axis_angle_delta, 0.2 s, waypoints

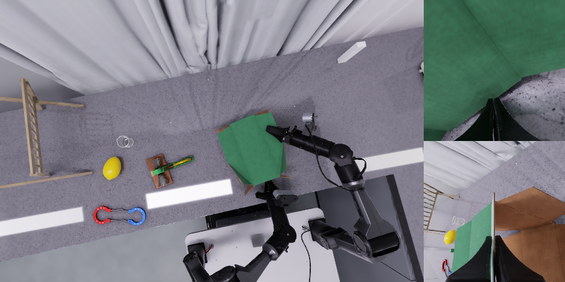R 484 -92 182, 55 73 -41, 13 -56 -82, 3. L 283 -82 23, 81 -6 -59, -30 -90 -33, 0. Camera 430 129 867, 8 -1 -100, -20 -98 0

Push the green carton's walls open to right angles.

right position: -0.5 0.2 -2.1; rotation: -0.53 0.83 0.18 2.9; gripper: 0.0
left position: 0.0 0.0 0.0
